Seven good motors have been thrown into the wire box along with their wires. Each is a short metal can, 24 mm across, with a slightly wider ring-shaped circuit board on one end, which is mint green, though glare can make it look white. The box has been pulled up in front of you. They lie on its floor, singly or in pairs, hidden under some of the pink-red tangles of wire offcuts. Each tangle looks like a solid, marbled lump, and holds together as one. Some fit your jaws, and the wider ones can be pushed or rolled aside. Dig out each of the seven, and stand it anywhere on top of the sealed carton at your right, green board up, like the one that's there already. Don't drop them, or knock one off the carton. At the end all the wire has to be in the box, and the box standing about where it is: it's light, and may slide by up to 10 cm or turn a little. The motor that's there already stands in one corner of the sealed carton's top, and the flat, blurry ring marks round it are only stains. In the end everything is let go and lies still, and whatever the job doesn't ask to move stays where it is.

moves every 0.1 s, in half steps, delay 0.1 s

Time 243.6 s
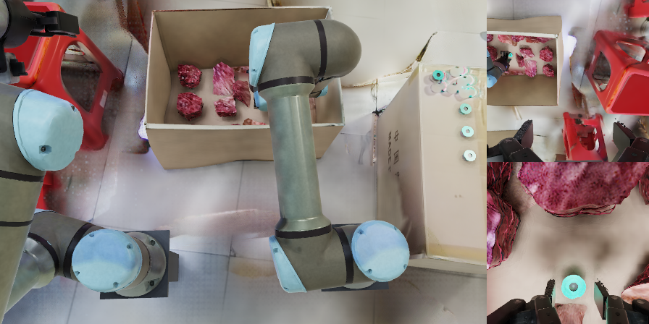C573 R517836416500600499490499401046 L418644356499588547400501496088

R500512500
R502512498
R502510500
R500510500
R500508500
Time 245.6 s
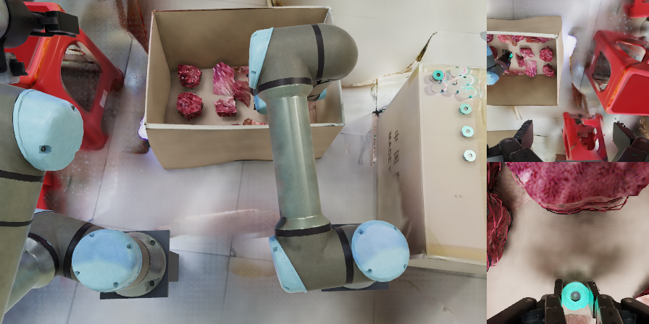C573 R517842416500600500490500401030 L418644356499588547400501496088

R500502498500500500470
R500502498500500500470
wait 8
R500472498
R500442498
R502398500
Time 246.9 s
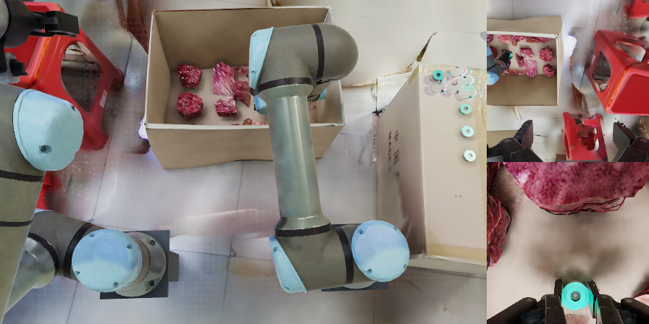C573 R517840415500600499490499401030 L418644356499588547400501496088

R504378502
R516374493
R529382486
R533410482
R531428482
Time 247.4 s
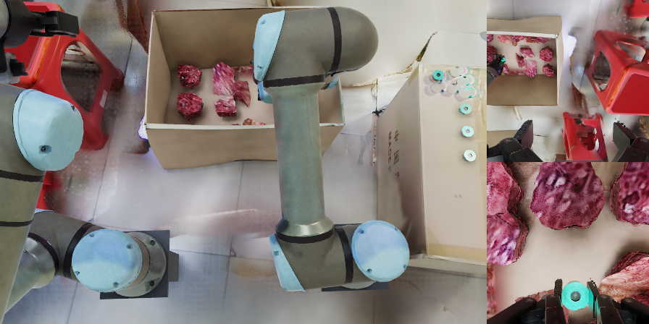C573 R520815413501600499490499401030 L418644356499588547400501496088

R542432474
R552416465
R565408456
R569406450
R573408446
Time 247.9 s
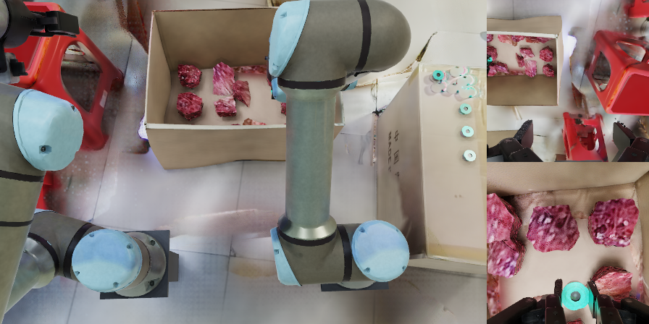C573 R531798404501600499490499401030 L418644356499588547400501496088

R573408446
R573410446
R575408446
R573408444
R573410444
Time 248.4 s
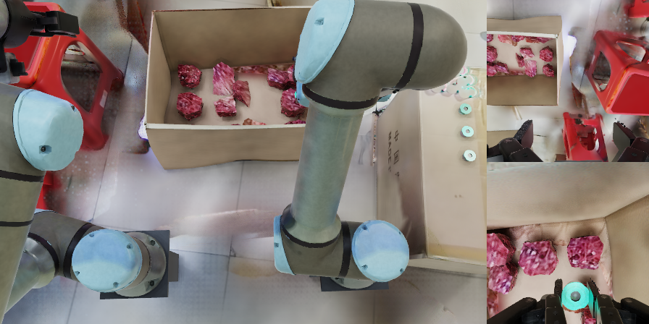C573 R548777391500600499490499401030 L418644356499588547400501496088

R573410444
R575410444
R575410444
R573410444
R573410444
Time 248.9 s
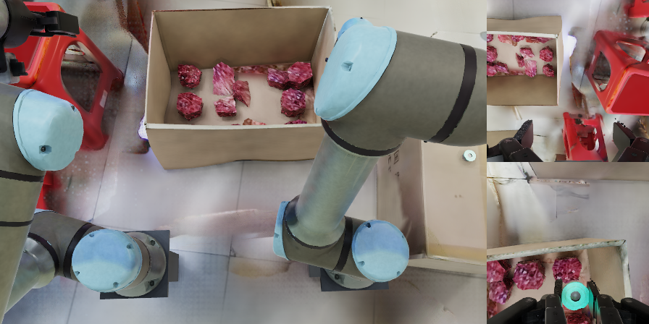C573 R563759379500600499490499401030 L418644356499588547400501496088

R573410444
R575412444
R573412442
R567418446
R561426451
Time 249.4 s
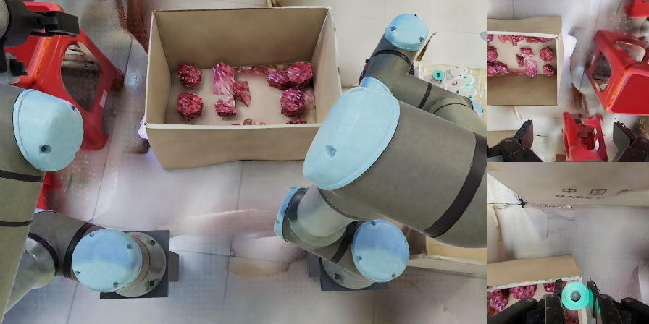C573 R580739366500600499490499401030 L418644356499588547400501496088

R538456472
R517480491
hold
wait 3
R514502497
R549510481
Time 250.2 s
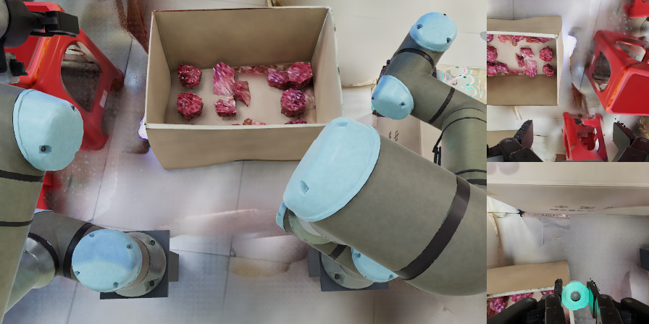C573 R588730360500600500490500401030 L418644356499588547400501496088

R595520457
R630532429
R648538404
R647540384
R631538373
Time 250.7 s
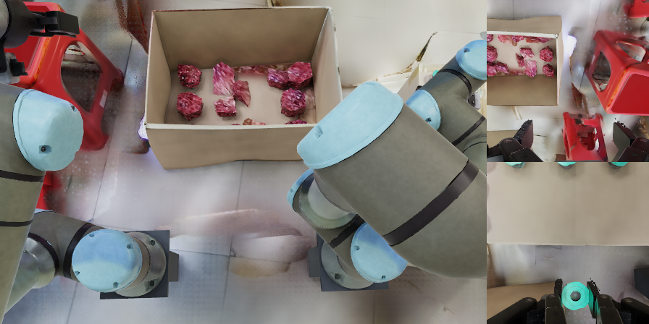C573 R613736346500600500490500401030 L418644356499588547400501496088

R607534378
R576526396
R544516432
R518508469
R504502492
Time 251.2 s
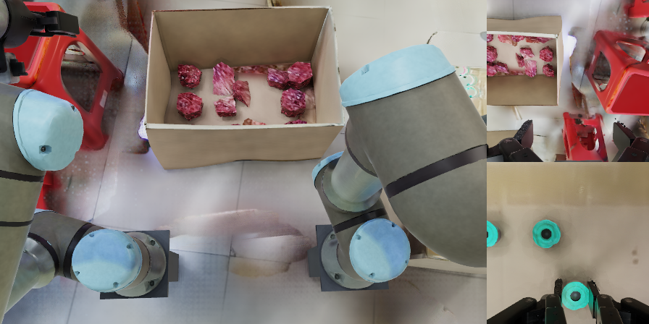C573 R633742324500600500490500401030 L418644356499588547400501496088

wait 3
R498504500
R498506500
R500506500
R500504500
R500506500
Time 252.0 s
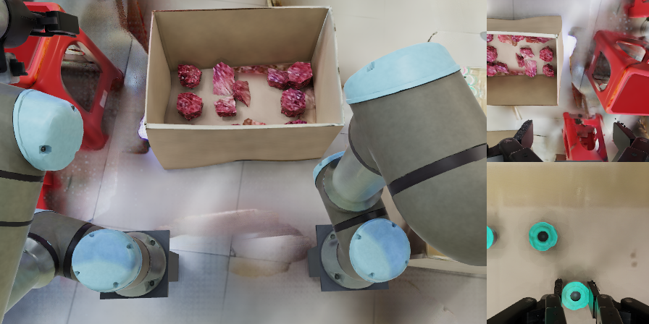C573 R633742323500600500490500401030 L418644356499588547400501496088

R498506500
R498506500
R500504500
R500506500
R500506500
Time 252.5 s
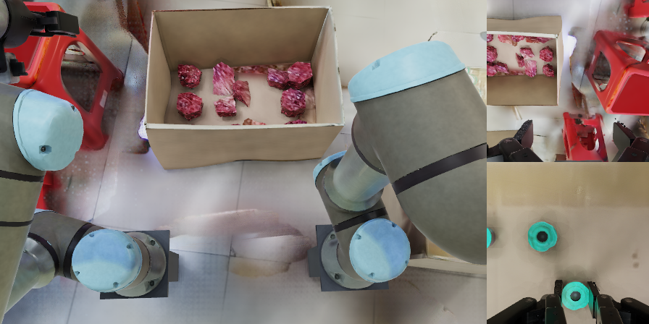C573 R633743323500600500490500401030 L418644356499588547400501496088

R498506500
R500500500
hold
hold
hold
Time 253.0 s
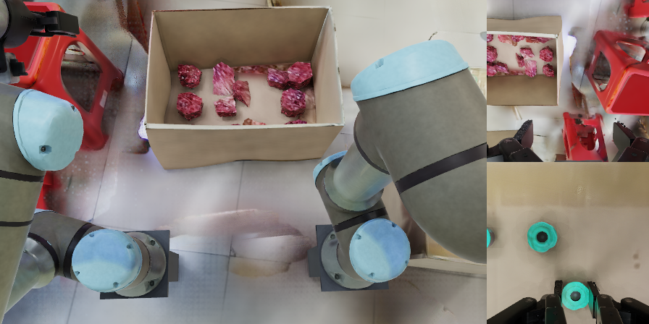C573 R633744323500600500490500401030 L418644356499588547400501496088

hold
R500498500500500500517
R500498500500500500517
R500498500500500500517
R502500500500500500511
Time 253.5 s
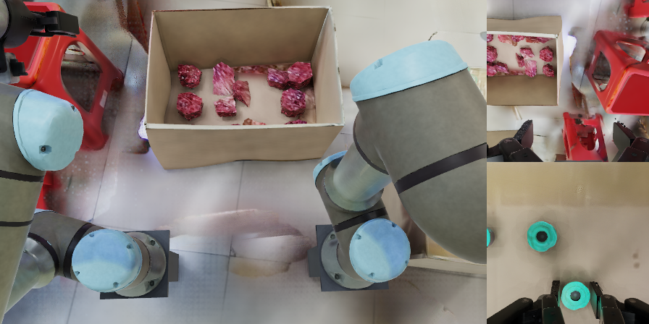C573 R633744323500600500490500401036 L418644356499588547400501496088

hold
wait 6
R500476500
R500450500
R496434506
R493440512
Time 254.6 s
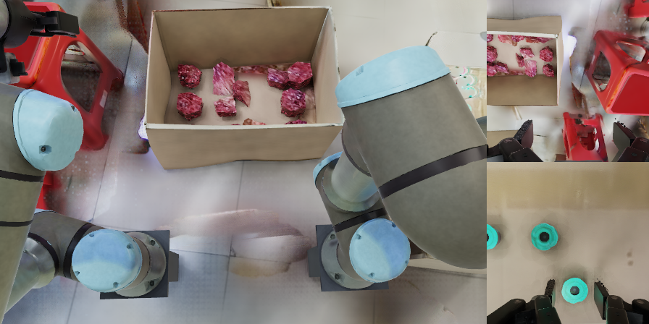C573 R633738324500600500490500401046 L418644356499588547400501496088

R482448527500500500460
R478450539500498502460
R462446562500498504460
R454440575500498504471
R447436585500498504488
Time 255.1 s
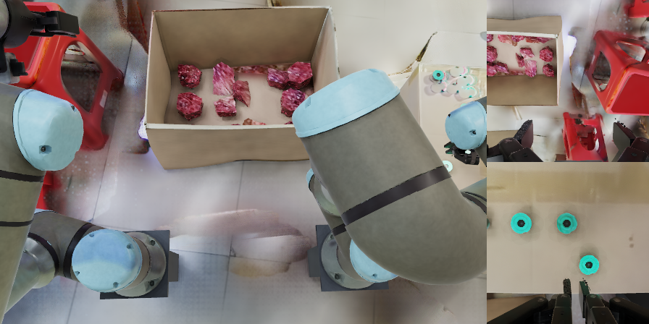C573 R629727330499600500491499400012 L418644356499588547400501496088

R447436585502498504494
R449434585502498504500
R447436585500498504500
R454444573500498504500
R460454564500498504500
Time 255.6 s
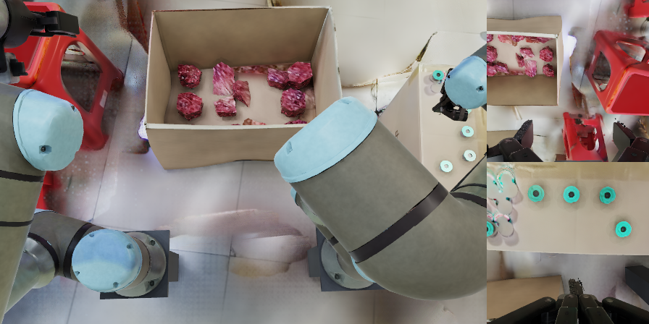C573 R616711352496600500492500400000 L418644356499588547400501496088

R478474535
R489490515
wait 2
R498502506
R492506530
R486512565502498502500
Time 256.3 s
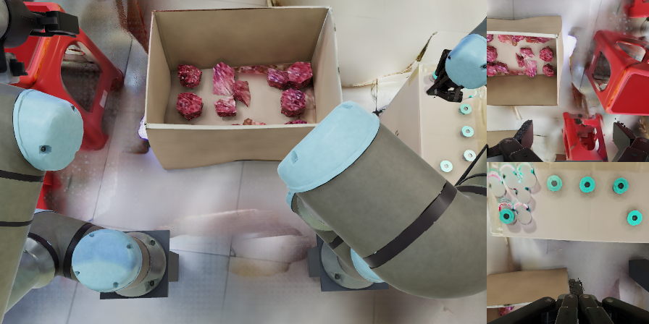C573 R612707359494600500493500400000 L418644356499588547400501496088

R474520603504496502500
R456532632506496504500
R431546658506496504500
R404564679506496506500
R369582693506496508500
